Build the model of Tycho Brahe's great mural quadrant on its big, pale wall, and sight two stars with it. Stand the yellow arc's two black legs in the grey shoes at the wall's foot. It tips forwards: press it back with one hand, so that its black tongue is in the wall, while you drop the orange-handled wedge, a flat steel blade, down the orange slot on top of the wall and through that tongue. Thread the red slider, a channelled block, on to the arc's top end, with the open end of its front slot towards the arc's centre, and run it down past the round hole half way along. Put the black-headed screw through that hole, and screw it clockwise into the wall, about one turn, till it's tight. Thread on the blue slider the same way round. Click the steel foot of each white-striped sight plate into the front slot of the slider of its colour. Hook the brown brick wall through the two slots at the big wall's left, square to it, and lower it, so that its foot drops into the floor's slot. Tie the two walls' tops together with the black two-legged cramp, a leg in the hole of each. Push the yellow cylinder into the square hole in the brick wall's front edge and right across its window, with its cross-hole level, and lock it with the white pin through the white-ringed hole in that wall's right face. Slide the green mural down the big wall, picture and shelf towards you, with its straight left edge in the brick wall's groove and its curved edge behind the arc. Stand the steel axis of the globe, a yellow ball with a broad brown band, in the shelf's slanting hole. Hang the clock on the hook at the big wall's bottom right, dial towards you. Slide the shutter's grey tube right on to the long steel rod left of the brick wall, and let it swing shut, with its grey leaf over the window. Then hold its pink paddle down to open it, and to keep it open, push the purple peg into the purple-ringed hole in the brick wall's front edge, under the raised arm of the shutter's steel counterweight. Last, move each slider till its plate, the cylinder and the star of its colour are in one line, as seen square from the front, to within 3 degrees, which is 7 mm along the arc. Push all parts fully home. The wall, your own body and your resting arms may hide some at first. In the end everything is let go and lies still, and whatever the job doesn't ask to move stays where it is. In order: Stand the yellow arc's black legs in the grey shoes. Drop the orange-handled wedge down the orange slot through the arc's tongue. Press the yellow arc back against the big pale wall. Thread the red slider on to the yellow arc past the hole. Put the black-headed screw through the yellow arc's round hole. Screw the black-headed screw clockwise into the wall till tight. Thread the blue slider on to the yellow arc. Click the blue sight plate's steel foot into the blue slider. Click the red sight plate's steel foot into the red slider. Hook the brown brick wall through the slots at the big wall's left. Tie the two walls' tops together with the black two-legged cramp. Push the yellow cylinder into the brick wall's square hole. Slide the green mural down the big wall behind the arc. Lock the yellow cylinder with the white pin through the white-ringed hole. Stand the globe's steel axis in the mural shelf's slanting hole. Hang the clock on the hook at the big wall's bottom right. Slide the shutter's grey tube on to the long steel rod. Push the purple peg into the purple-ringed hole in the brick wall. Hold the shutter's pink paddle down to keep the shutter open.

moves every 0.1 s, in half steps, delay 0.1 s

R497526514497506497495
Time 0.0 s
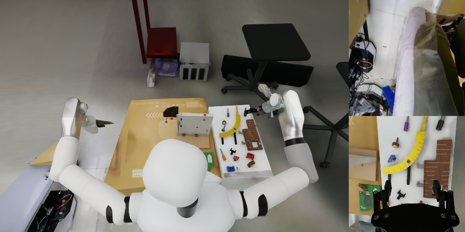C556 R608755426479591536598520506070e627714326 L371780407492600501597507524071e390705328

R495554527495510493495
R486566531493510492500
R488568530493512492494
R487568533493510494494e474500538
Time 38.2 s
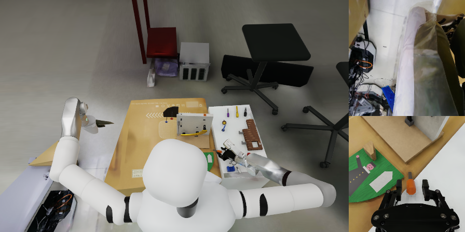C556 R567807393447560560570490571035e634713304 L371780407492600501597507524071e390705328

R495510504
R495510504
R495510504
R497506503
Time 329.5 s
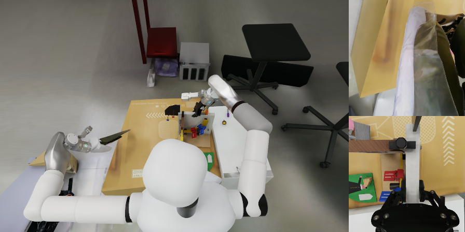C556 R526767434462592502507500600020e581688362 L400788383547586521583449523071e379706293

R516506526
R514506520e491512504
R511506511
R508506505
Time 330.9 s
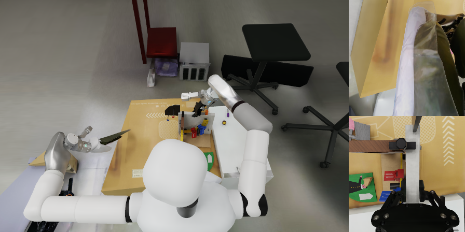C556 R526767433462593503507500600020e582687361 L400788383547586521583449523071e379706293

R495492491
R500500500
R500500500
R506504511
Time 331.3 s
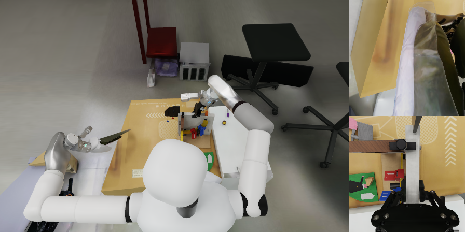C556 R526766432462593502506500600020e582687361 L400788383547586521583449523071e379706293

R511508517
R515510524
R513512519
R513512512500506496490
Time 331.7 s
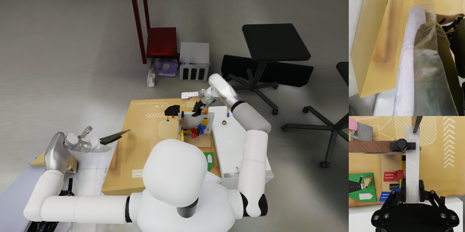C556 R526766435460592501505501600020e580688362 L400788383547586521583449523071e379706293

R511512507500504496490
R513512506
R513512506
R513512506
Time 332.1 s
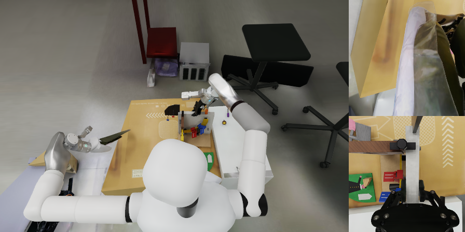C556 R526766435461592501505501600020e580689362 L400788383547586521583449523071e379706293

R513510506
R509508501
R507506495
R505506492
R503504490
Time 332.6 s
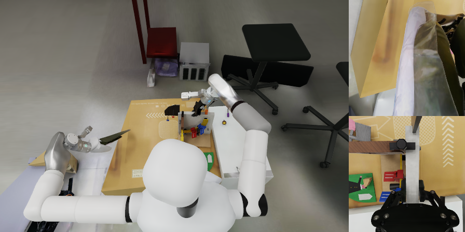C556 R526766434461592502506500600020e581688362 L400788383547586521583449523071e379706293

R504504492
R501502491
R498500488
R498502488
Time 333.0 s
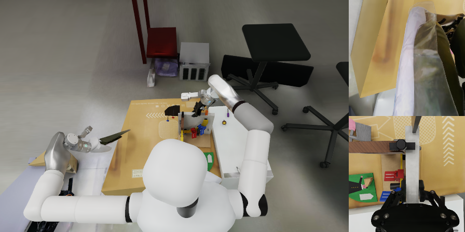C556 R526766433462593503507499600020e582687361 L400788383547586521583449523071e379706293

R497502493
R498502494
R499502496
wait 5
R499506498
R500510500
R500514500
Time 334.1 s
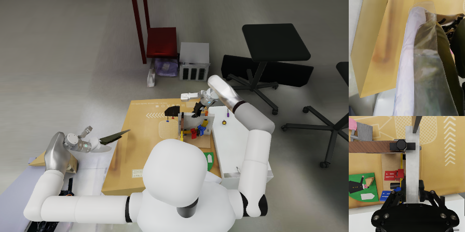C556 R526766432462593503507500600020e583686361 L400788383547586521583449523071e379706293

R502516499
R502516499499500498523
R501516497499500498523
R505518496499500498519
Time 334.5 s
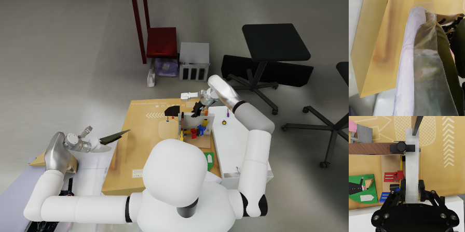C556 R524765433460591504507499600037e583686361 L400788383547586521583449523071e379706293

R513524495498500494505
R518524496498500494500
R518526496498500494500
R515526494497500493500
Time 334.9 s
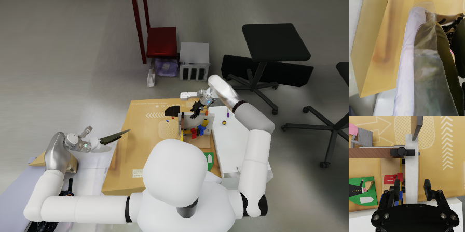C556 R524764433459591504506499600041e583686361 L400788383547586521583449523071e379706293

R515526494497502493500
R515526494498502494500
R514526493498500494500
R517526494497500493500
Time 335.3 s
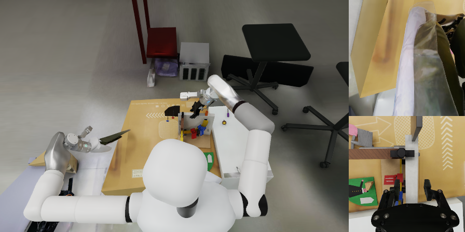C556 R523765433459591504507499600041e583686361 L400788383547586521583449523071e379706293

R518526496497500493500
R516524496498500494500
R515526494498500494500
R517528494497500493500
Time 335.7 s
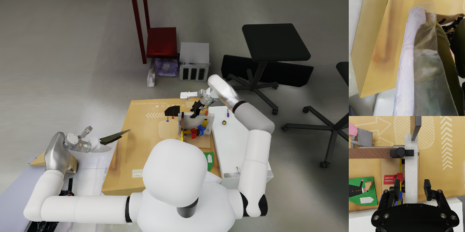C556 R523764433459591504507499600041e583686361 L400788383547586521583449523071e379706293

R517526494497500493500
R517526494498500494500
R514526493498500494500
R517526494497500493500
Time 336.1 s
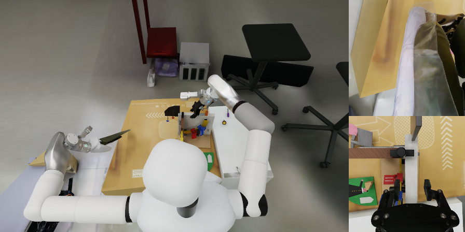C556 R523765433459591504507499600041e583686361 L400788383547586521583449523071e379706293

R518526496497500493500
R516526496498500494500
R512526493498500494500
R514526493497500493500
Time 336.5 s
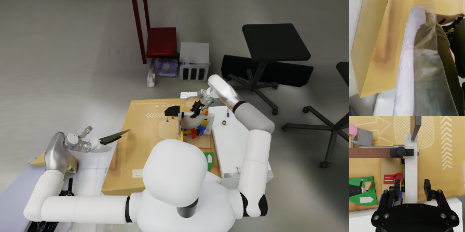C556 R524764433459591504507499600041e583686361 L400788383547586521583449523071e379706293

R516526492497500493500
R515526494498500494500
R515526494498500494500
R518526496497502493500
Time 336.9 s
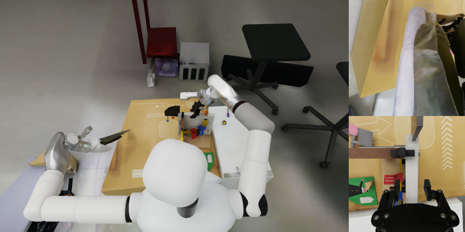C556 R523764433459591504506499600041e583686361 L400788383547586521583449523071e379706293

R517526494497502493500
R515526494498500494500
R515526494498500494500
R518528496497500493500
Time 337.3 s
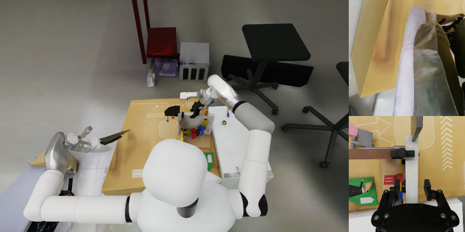C556 R523764433459591504507499600041e583686361 L400788383547586521583449523071e379706293

R519528495497500493500
R517528494496500495500
R514528493496500495500
R515528494497502493500
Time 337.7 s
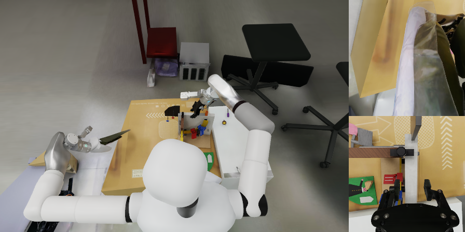C556 R524764433459591504507499600041e583686361 L400788383547586521583449523071e379706293

R514528493497500493500
R514528491498500494500
R514528493498500494500
R517526494497500493500
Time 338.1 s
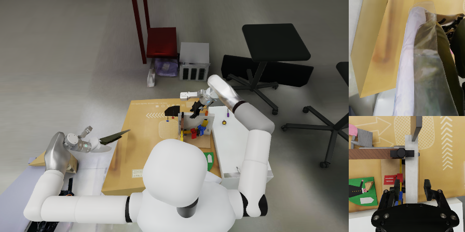C556 R523765433459591504507499600041e583686361 L400788383547586521583449523071e379706293

R518526496497500493500
R516526496498500494500
R515526494498500494500
R517526494497500493500
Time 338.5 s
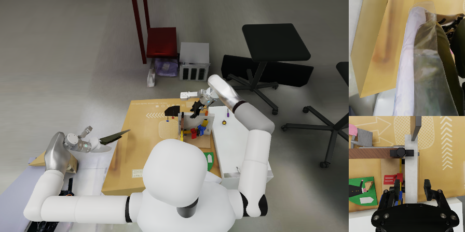C556 R523764433459591504507499600041e583686361 L400788383547586521583449523071e379706293

R517526494497500493500
R515526494498500494500
R515526494498500494500
R517528494497500493500
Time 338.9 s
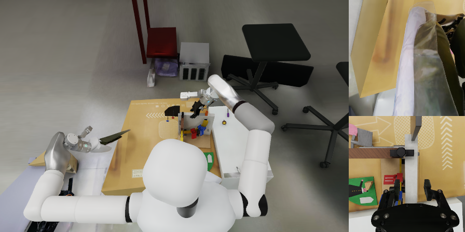C556 R523764433459591504507499600041e583686361 L400788383547586521583449523071e379706293

R517528494497500493500
R517526494497500493500
R514526493498500494500
R514526493498500494500
R517526494497500493500
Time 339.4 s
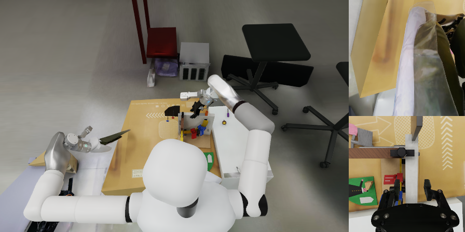C556 R523765433459591504506499600041e583686361 L400788383547586521583449523071e379706293

R518526496497502493500
R516524496498502494500
R515526494498500494500
R515526494498500494500
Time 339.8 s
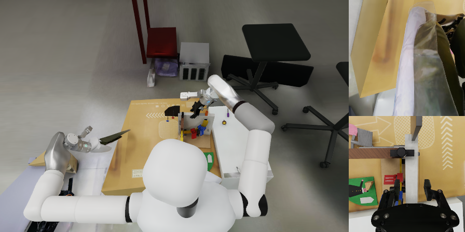C556 R523764433459591504507499600041e583686361 L400788383547586521583449523071e379706293

R517526494497500493500
R517526494497500493500
R517526494498500494500
R516526496498500494500
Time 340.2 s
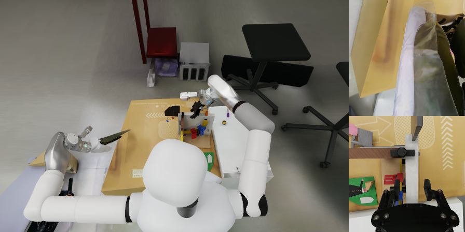C556 R523765433459591504507499600041e583686361 L400788383547586521583449523071e379706293

R518526496497500493500
R518526496497500493500
R514526493498500494500
R514526493498500494500
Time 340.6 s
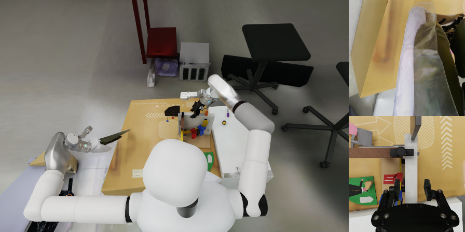C556 R523764433459591504507499600041e583686361 L400788383547586521583449523071e379706293

R517528494497500493500
R518526496497500493500
R515526494498500494500
R514526493496500495500
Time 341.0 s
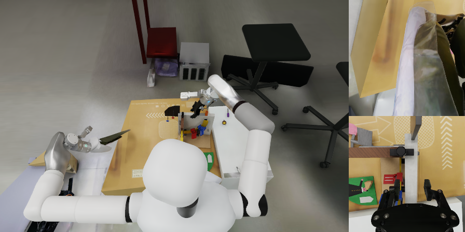C556 R524764433459591504506499600041e583686361 L400788383547586521583449523071e379706293

R515528494495500493500
R516528496497502493500
R514530491497500493500
R515528490498500494500
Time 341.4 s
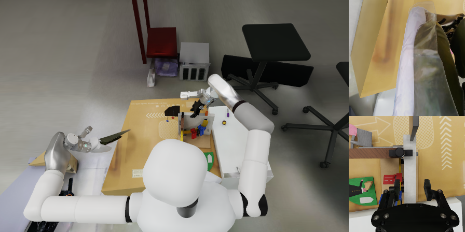C556 R523764433459591504507499600041e582686361 L400788383547586521583449523071e379706293

R517528494498500494500
R519526495497500493500
R518526496497500493500
R515526494498500494500
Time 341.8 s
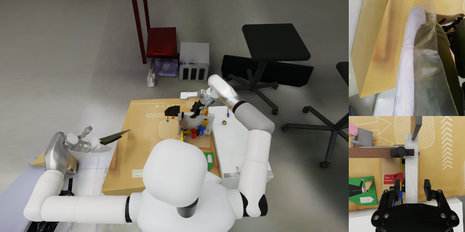C556 R524764433459591504507499600041e583686361 L400788383547586521583449523071e379706293

R514526493498500494500
R514528493497500493500
R518526496497502493500
R516526496498502494500
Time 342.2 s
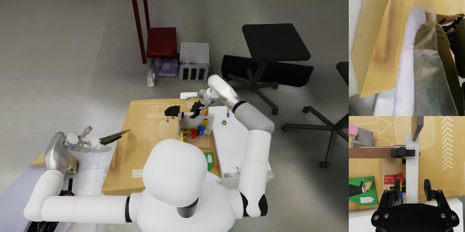C556 R524764433459591504507499600041e583686361 L400788383547586521583449523071e379706293

R515526494498500494500
R517526494497500493500
R517526494497500493500
R517526494498500494500
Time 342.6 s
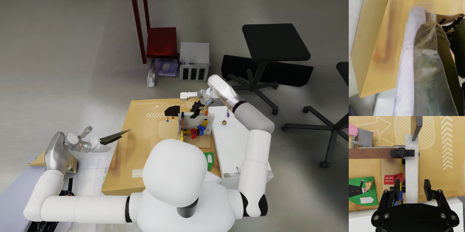C556 R523765433459591504507499600041e583686361 L400788383547586521583449523071e379706293

R515526494498500494500
R518526496497500493500
R518526496497500493500
R515526494498500494500
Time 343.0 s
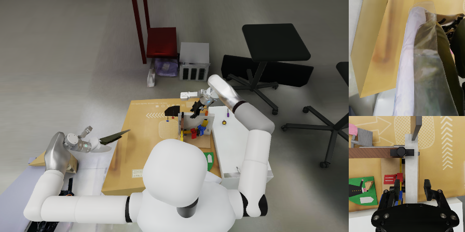C556 R524764433459591504507499600041e583686361 L400788383547586521583449523071e379706293

R514526493498500494500
R516528492497500493500
R518526496497500493500
R516526496497500493500
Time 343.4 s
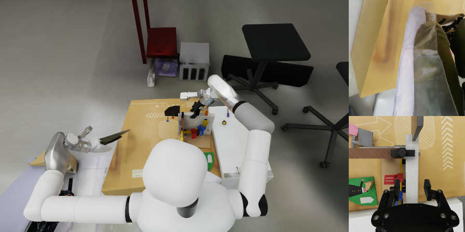C556 R524764433459591504506499600041e583686361 L400788383547586521583449523071e379706293

R515526494498502494500
R514528493498500494500
R517526494497500493500
R518526496497500493500
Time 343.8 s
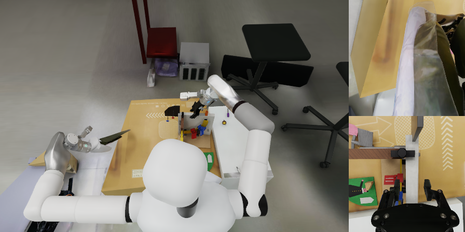C556 R524764433459591504507499600041e583686361 L400788383547586521583449523071e379706293

R515526494498500494500
R515526494498500494500
R517528494497500493500
R517526494497502493500
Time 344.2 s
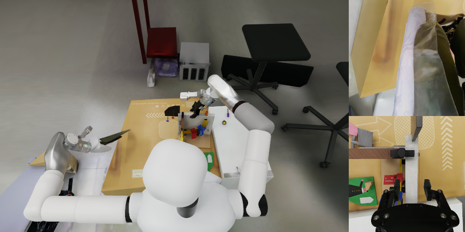C556 R523764433459591504506499600041e583686361 L400788383547586521583449523071e379706293

R517526494498502494500
R517526494498500494500
R519526495497500493500
R518526496497500493500
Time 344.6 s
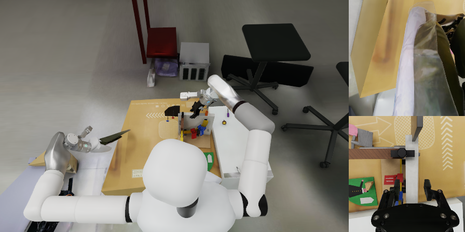C556 R524764433459591504507499600041e583686361 L400788383547586521583449523071e379706293

R515526494498500494500
R515528494498500494500
R524510491495500493500
R532492488495502493500
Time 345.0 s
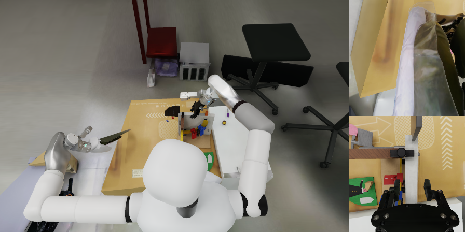C556 R524764432459591503506500600041e584685360 L400788383547586521583449523071e379706293

R532488488497506499500
R528498483495508504500
R524508472490514512500
R520510467485520518500
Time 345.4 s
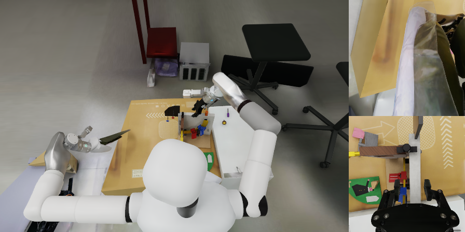C556 R525757430453588503512503599041e590683358 L400788383547586521583449523071e379706293

R516514464485522518500
R515516467485520518500
R512518463485518518500
R515520467487518518500
